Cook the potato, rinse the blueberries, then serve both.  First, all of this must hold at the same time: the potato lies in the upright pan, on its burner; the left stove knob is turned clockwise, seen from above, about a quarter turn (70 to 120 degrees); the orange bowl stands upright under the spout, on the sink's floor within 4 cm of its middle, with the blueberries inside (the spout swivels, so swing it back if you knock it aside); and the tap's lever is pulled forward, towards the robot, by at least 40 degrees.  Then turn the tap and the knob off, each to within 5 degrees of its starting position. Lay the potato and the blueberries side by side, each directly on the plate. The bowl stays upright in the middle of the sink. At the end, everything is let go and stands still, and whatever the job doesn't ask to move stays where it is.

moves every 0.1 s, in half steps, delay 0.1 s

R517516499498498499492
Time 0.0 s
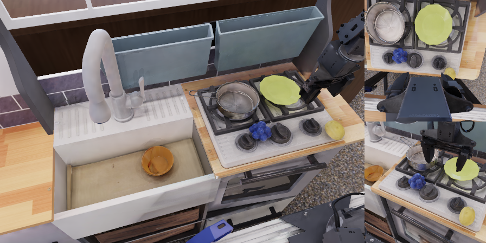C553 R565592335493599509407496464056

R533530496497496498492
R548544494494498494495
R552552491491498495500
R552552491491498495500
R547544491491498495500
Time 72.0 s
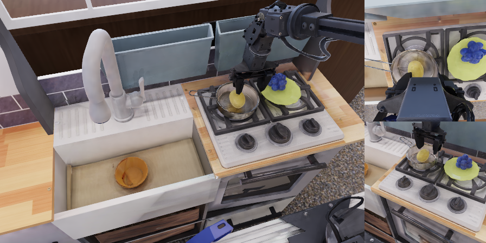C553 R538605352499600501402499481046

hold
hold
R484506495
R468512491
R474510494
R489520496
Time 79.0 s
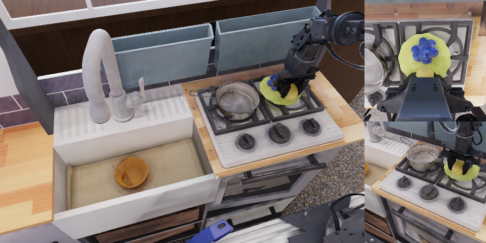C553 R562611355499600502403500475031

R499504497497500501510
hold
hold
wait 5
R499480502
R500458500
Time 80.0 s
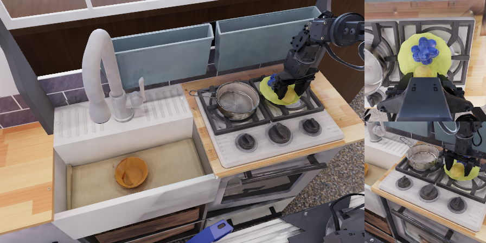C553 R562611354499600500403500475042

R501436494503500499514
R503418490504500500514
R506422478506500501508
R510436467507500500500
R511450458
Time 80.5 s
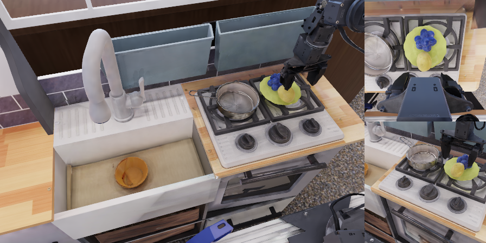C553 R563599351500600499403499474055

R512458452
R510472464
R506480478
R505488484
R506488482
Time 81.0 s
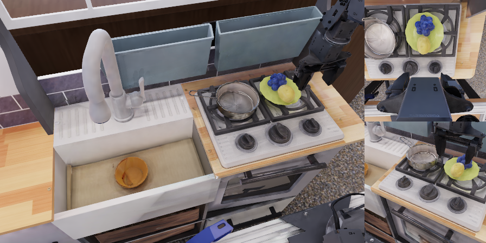C553 R565592343500600501403500475055

R506488482
R502488485
R501492491
R500494496
R500496496
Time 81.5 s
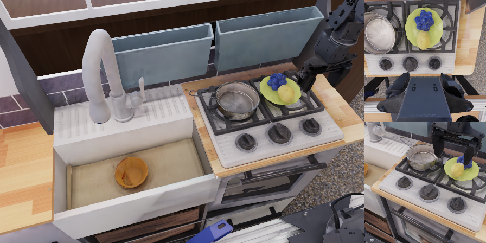C553 R566591341500600501403500475055

R500496496
R499494497
R499496497
hold
hold
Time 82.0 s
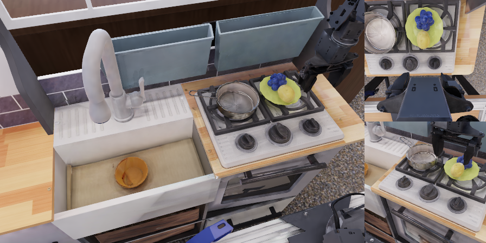C553 R566590341500600501403500475055

hold
hold
hold
hold
hold
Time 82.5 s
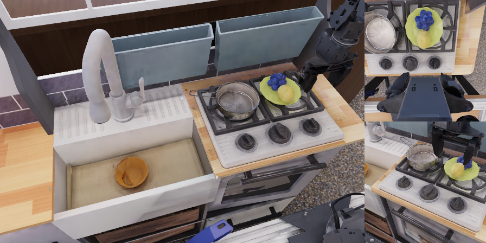C553 R566590341500600501403500475055

hold
hold
hold
hold
hold
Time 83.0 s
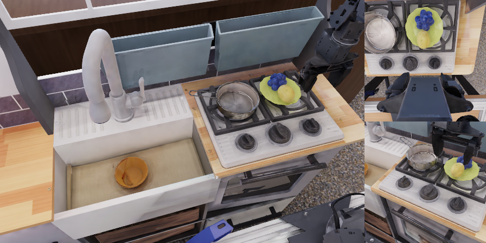C553 R566590341500600501403500475055

hold
hold
hold
hold
hold
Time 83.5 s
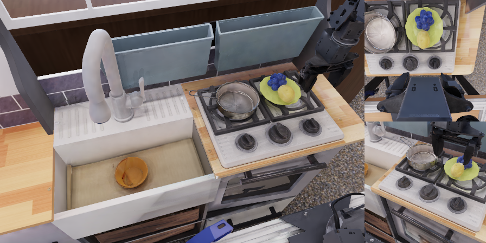C553 R566590341500600501403500475055

done
